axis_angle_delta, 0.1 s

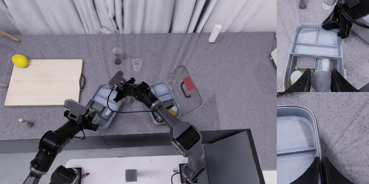R 396 55 92, 36 49 -79, 79 -61 -1, 3. L 243 160 209, 64 -37 -68, -46 -88 5, 25. Camera -1 0 1013, 38 -5 -92, -4 -100 4

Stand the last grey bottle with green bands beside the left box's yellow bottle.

right position: -0.1 0.0 -0.3; rotation: -0.71 0.49 0.50 1.5; gripper: 0.0
left position: 1.5 -0.4 0.8; rotation: 0.02 -1.00 0.01 3.5; gripper: 0.0
